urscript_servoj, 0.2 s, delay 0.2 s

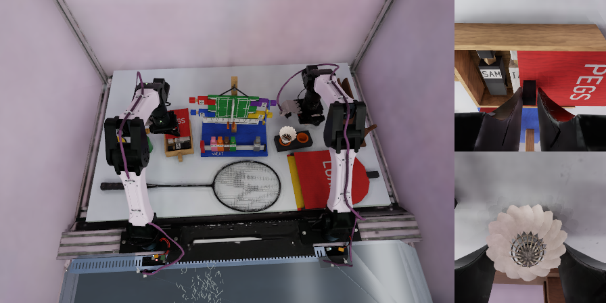R joints 1 138 116 -69 2 -96, 465 -334 19, 0 -3 -100, 99 11 0, 62. L joints -6 123 97 -66 0 -103, 403 230 51, -1 1 -100, 99 10 -1, 14. Camera -184 38 978, 47 -1 -88, -4 -100 -2
servoj([0.0219, 2.4099, 2.0238, -1.2038, 0.0350, -1.6791]) # right
rq_move(72) # right
servoj([-0.1053, 2.1455, 1.6970, -1.1546, -0.0083, -1.7931]) # left
rq_move(213) # left

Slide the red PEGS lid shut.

servoj([-0.1175, 2.1564, 1.6087, -1.2266, -0.0322, -1.7885]) # left
rq_move(255) # left
